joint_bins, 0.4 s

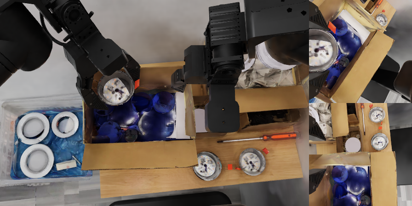R joints -155 -24 135 -100 -40 -35 74, 378 -53 345, 10 -1 -99, 8 100 0, 57. L joints 49 138 61 -92 50 -13 -91, 380 119 325, -29 -28 -92, -57 82 -7, 80. Camera 151 59 986, 29 -2 -96, -8 -100 0

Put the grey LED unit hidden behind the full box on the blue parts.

128 128 128 128 128 128 128 132 135 147 119 125 119 81 129 93
